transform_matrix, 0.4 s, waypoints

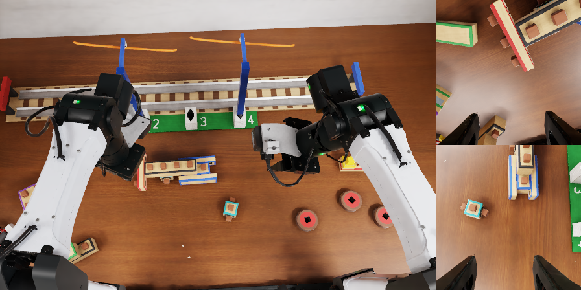R 273 -96 212, 3 55 -84, 100 3 6, 44. L 280 216 172, -1 6 -100, -42 -91 -6, 50. Camera 29 22 899, 37 -1 -93, -4 -100 0
right matrix: -0.056 0.998 0.034 0.273 0.837 0.028 0.546 -0.096 0.544 0.059 -0.837 0.212; gripper: 0.044
left matrix: 0.909 -0.417 -0.006 0.280 -0.415 -0.907 0.063 0.216 -0.032 -0.055 -0.998 0.172; gripper: 0.050

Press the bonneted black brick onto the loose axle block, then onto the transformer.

right matrix: -0.056 0.998 0.035 0.273 0.837 0.028 0.547 -0.096 0.545 0.060 -0.836 0.212
left matrix: 0.994 0.113 -0.004 0.257 0.112 -0.986 0.120 0.256 0.010 -0.119 -0.993 0.177; gripper: 0.051
